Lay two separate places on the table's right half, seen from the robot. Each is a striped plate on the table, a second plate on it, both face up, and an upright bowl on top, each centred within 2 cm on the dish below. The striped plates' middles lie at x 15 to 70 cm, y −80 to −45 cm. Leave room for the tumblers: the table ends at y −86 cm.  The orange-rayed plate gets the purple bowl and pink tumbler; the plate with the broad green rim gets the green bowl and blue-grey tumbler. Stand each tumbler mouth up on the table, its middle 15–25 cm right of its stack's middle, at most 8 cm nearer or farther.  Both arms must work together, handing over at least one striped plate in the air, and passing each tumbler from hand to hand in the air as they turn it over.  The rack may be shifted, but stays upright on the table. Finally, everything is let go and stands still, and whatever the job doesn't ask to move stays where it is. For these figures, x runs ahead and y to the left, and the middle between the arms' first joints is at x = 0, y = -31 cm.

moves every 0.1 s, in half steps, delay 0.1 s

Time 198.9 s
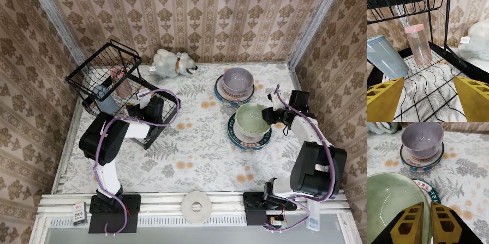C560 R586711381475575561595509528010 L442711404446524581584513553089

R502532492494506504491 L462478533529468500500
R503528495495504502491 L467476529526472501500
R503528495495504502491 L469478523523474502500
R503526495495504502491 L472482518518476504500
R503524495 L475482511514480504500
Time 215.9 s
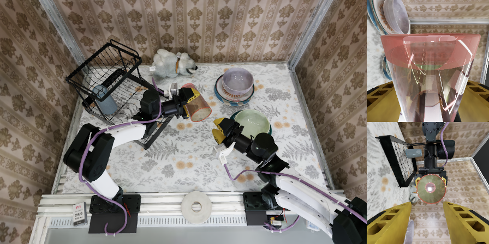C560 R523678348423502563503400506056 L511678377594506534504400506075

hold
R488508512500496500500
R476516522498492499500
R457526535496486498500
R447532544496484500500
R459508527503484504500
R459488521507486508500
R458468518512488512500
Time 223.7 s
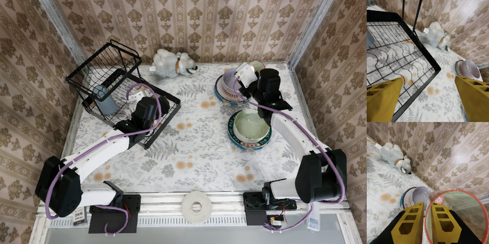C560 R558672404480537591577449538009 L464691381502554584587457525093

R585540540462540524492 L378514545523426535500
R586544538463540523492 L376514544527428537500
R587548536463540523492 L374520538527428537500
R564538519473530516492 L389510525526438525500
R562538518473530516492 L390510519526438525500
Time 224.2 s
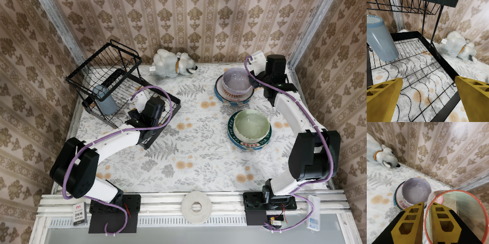C560 R574679415494555583592470526009 L452700389468544584588482543093

R565540521469532519492 L387508520529436529500
R557528520476526513492 L398508514526442521500
R566536520473530516492 L393514512526440525500
R569544517467532518492 L389510510529438529500
R557534515474526512492 L401506505527444522500
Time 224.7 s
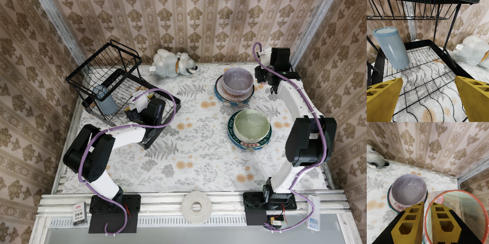C560 R581683420500564577597482515009 L445704394451532581584493554093

R560540513472526513492 L402510498526446521500
R556544504469526514492 L407498496529448518500
R555536510472526513492 L409502495527448517500
R554538503472524513492 L417504490523452513500
R547540493473520512492 L425496485523456507500
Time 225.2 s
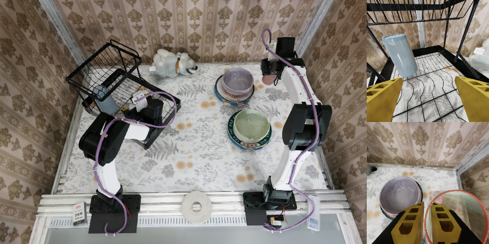C560 R591687428505574568600493501009 L436708398436518574576506565093

R542536491475518511492 L431494481523460502500
R536534490479516508492 L434498480522462501500
R532530488479512508492 L437502479520462500500
R525526485482510505492 L439504478519464498500
R525526485482508505492 L442504477518466495500
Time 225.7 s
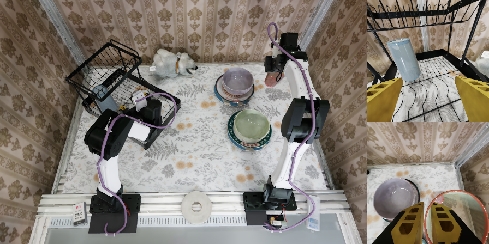C560 R595689431506578562600497494009 L434708399432512573573507568093

R525526485482508505492 L443504476516468494500
R527526490482510505492 L445504476517468492500
R527528488484510506492 L445508476514468493500
R523528484485508504492 L445508476514468493500
R518526480486506502492 L445508476514468493500
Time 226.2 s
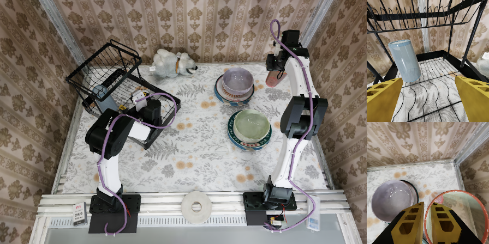C560 R598691432506581559599500489009 L434707399432511572573507568093

R516520481488504501492 L445508476514468493500
R515518483488502501492 L445508476515468492500
R515518483488502501492 L445508476515468492500
R515516483489502499492 L453508478515472492500
R515518483489502499492 L464506479515476492500
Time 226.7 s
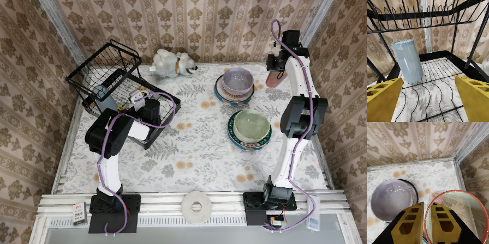C560 R598691432506581558599500489009 L432707399429510570570507571093

R515520483488502501492 L465508479515476492500
R515520483489502499492 L465506479515476492500
R517518483489502499492 L465506479515476492500
R516520485489502499492 L465506479515476492500
R516518485489502499492 L465506479515478492500
R514520484489502499492 L467506480515478492500
R515520483489502499492 L467506480515478492500
R515520483489502499492 L467506480515478492500
R515520483489502499492 L465506479515478492500
R515520483489502499492 L465506479515478492500
R515520483489502499492 L465508479515478492500
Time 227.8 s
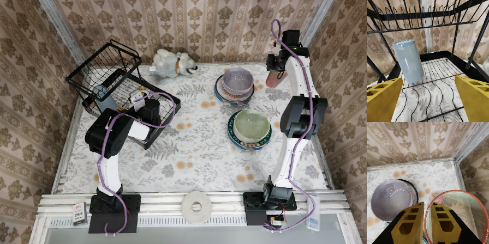C560 R598691432506581558599500489009 L432707399429510569570507571093

R515520483489502499492 L465508479512478492500
R514518484491502500492 L465508479512478492500
R510516487493502501492 L465508479512478492500
R505512494 L465508479512478492500
R500510496 L465508479512478492500
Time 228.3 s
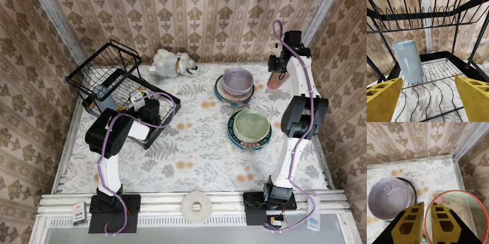C560 R600692430507583556599500487009 L432707399429510569570506571093

R500510496 L465508479512478492500
R499508497 L465510479512478492500
R499506497 L469508481512480492500
R499508497 L477506483510484493500
R499506497 L484504486510486493500
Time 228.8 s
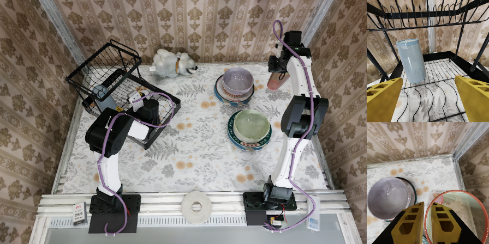C560 R600692430507583555599500487009 L429707398426509566567505574093

R499506497 L484504486510488493500
R499506497 L486504487509488495500
R499506497 L485504489507490494500
R499506497 L485504489507490494500
R498522495491498500492 L469510495509484495500
R494540493485496500492 L450516499510478498500
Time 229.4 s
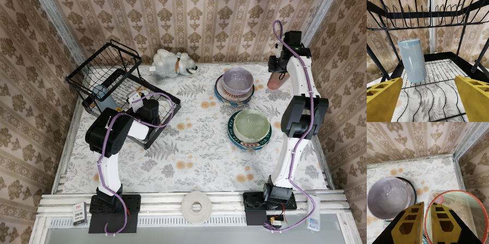C560 R600692430507583555599500487009 L429707398425509566566504575093

R494554493483494499492 L429524505512468497500
R493558492483492499492 L417520512517464497500
R493548492488494497492 L419506517521464497500
R493544492492494498492 L423498519523466498500
R493544492495496497492 L431494516521470499500
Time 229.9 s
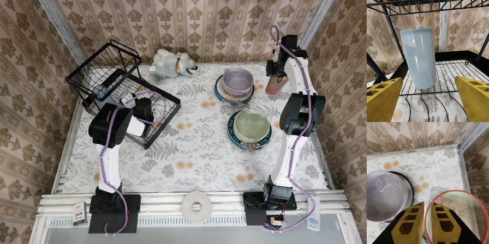C560 R600702429506588547599500488009 L414714401415507552552505585093

R494544495 L438492515519472498500
R493528501 L442490515516474499500
R495512506504496497492 L443490513514476498500
R496506505501496498536 L447494510512478497500
R494508499501496498536 L451496510510478498500
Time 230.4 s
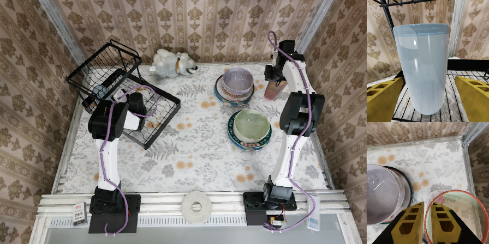C560 R600707428505589545599500488014 L404714405410505542543502590093

R492510498498496499526 L467500504510484498500
R492512498 L480504500505488498500
R493492492 L490506493503490499500
R491472487501496498500 L494504495504492497500
R491446481 L494504495504492497462
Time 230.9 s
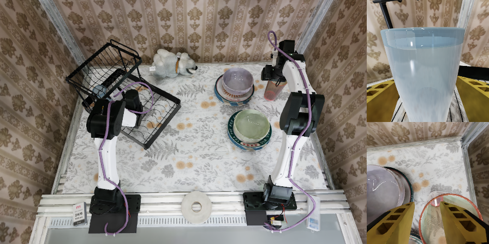C560 R600707428506589546599500488044 L400713406408504538538499592093

R490420473502496496500 L494504495505492498462
R486394463506494496500 L494502495505492498481
R483380452510490493500 L494502495505492498480
R480376444510490493500 L494502495505492498480
R466396436518480486500 L506494492505492498490
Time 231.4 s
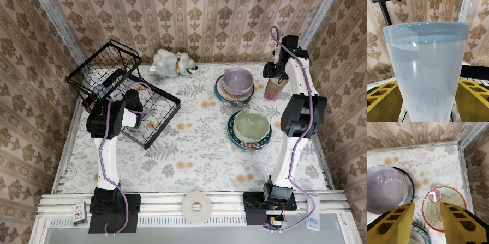C560 R599697425506588547599499489044 L400713406408504538538500593075

R454426428523472480500 L517484488505494498490
R444452425527464475500 L537480482505498498490
R438452444538460471500 L555476477504504497490
R439446461545458470506 L573474472504514495490
R444442465549458470506 L578470470505520494490
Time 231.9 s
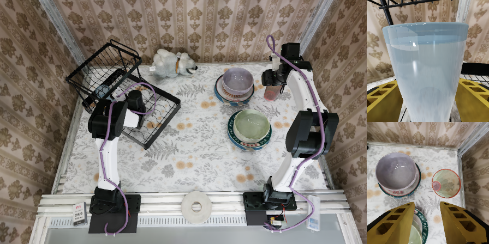C560 R590690408505582557599489508047 L407713404409505542542503591075

R445440466552458469505 L574468468507524490490
R444440465552458469500 L573462470508528488490
R442440464551458471500 L572458469510534487490
R441440461551458471500 L572456469510538487490
R440442459551458471500 L572458469509540486490
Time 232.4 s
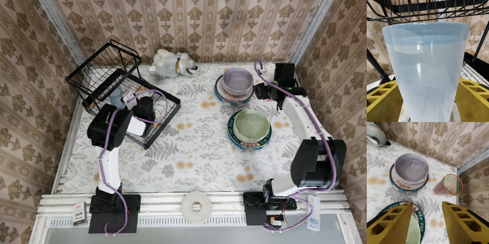C560 R581686398501567575592469526051 L422710398420509560561507579075

R439444456548458472500 L573456472509542485490
R437446455548458472505 L574452473510542483490
R435448454548456472505 L573452470508544484490
R431454450548454474500 L571446471507544479490
R427456448548454474500 L565438473507544475490
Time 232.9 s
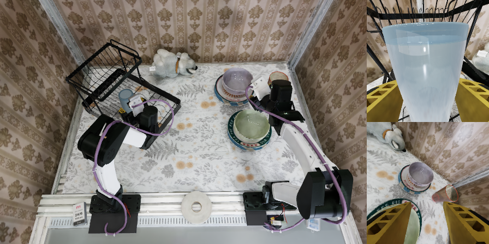C560 R571682388492550586577448537056 L437705392442513580581504558075

R425460448549454474500 L557424478511542467490
R425464448549454474500 L551418480511542461490
R444466465539466483500 L535444486506528468490
R444468465539466483500 L536448484504530467490
R438470458540462481500 L542448482503534464490
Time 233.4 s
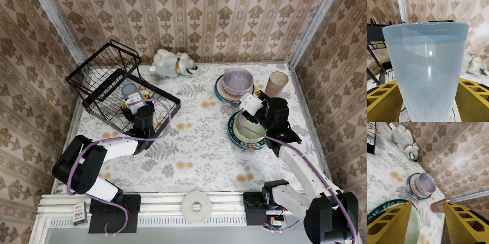C560 R561681380479535591560431540056 L445691389464516592592491538075

R448478460534468485500 L534450485504528467490
R443476456536466484500 L537432482509528462490
R440474454539464483500 L542426482508532460490
R447480458533468487500 L533436487508526464490
R444478454535466486500 L537414486510528459490
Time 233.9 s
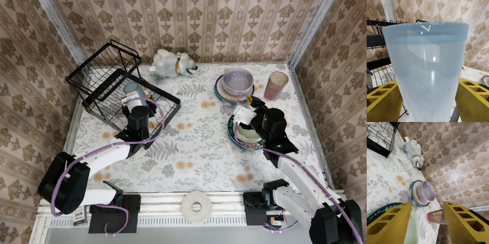C560 R553682374467526591546420540056 L450685386483521596596480521075

R440478450541464484500 L543402487513532453490
R428484438542458480500 L553396485509536447490
R425484434546456477500 L555392481508538444490
R429480434548456478500 L559408481502538444490
R430482432548456478500 L562424480496538443490
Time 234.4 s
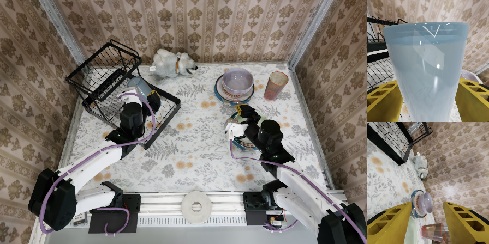C560 R543683365451517585527410534056 L459675383508521597593462500075

R430482432548456478500 L565442479489538442490
R429482429548456478500 L567448480485536442490
R435482432547458480500 L567450478484536444490
R440484435544460481500 L571450480482536443490
R453484445539466487500 L572454483480534444490
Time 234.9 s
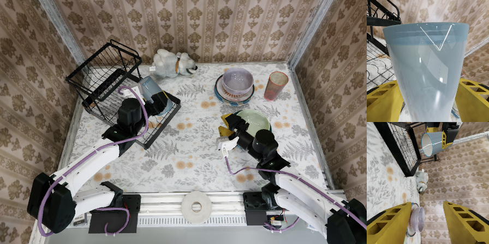C560 R530684355433510573505402518056 L471673380536527589580441486075

R463486452533472491500 L573460485479534446490
R477490465522480495500 L573462485477534445490
R484494473516486499500 L573460485477536445490
R490496480511490501500 L573452485480536444490
R491496481508490502500 L574440488482534443490
